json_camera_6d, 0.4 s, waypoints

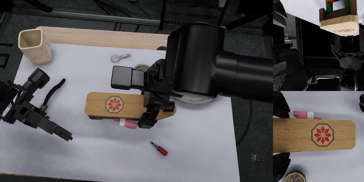R 13 54 687, -28 36 89, 7 -92 39, 76. L -183 128 599, 87 44 -20, -3 -35 -94, 82. Camera 759, 0 -41 -91
{"right": {"position": [0.013, 0.054, 0.687], "rotation": [-0.957, -0.171, -0.235, 0.067, -0.917, 0.394], "gripper": 0.076}, "left": {"position": [-0.183, 0.128, 0.599], "rotation": [0.485, -0.824, 0.294, -0.033, -0.352, -0.935], "gripper": 0.082}}

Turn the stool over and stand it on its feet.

{"right": {"position": [0.013, 0.057, 0.695], "rotation": [-0.955, -0.168, -0.245, 0.062, -0.919, 0.388], "gripper": 0.034}, "left": {"position": [-0.182, 0.128, 0.599], "rotation": [0.486, -0.823, 0.295, -0.035, -0.355, -0.934], "gripper": 0.082}}
